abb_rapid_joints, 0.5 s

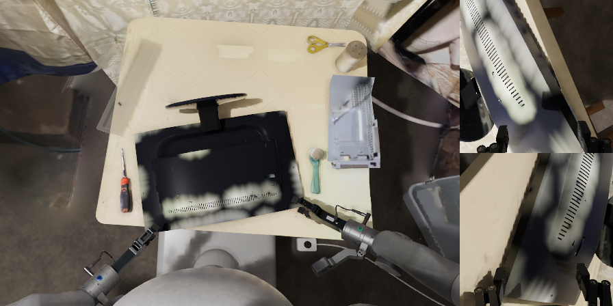R joints 25 82 -98 -97 -50 -10 -37, 218 -247 51, 44 73 -53, 34 41 85, 70. L joints -2 74 98 -111 48 31 39, 141 170 49, 67 -56 -48, -36 32 -88, 70. Camera 187 -34 938, 20 -1 -98, 0 -100 1
T_ROB_R: MoveAbsJ [25.0,82.2,-98.5,-97.0,-50.4,-10.1,-37.1], vmax, fine, tool0;
T_ROB_R: g_MoveTo 70.4;
T_ROB_L: MoveAbsJ [-2.4,73.6,98.5,-110.6,47.9,31.0,39.3], vmax, fine, tool0;
T_ROB_L: g_MoveTo 70.4;

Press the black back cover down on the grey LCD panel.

T_ROB_R: MoveAbsJ [24.8,82.2,-98.7,-96.9,-50.6,-10.0,-37.2], vmax, fine, tool0;
T_ROB_L: MoveAbsJ [-2.0,73.1,98.7,-110.3,48.0,31.4,39.9], vmax, fine, tool0;
